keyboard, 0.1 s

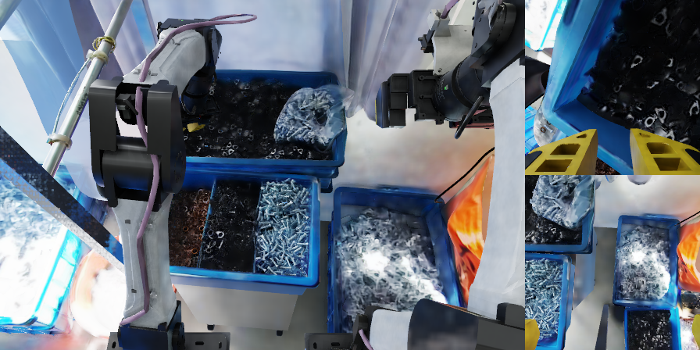R 230 386 358, 2 88 48, 100 -2 0, 94. L -165 601 518, -31 95 7, 85 24 46, 22. Camera 710, 0 83 55, 100 0 0

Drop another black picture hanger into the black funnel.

L> d11 f1 w5 q3 l2 x1
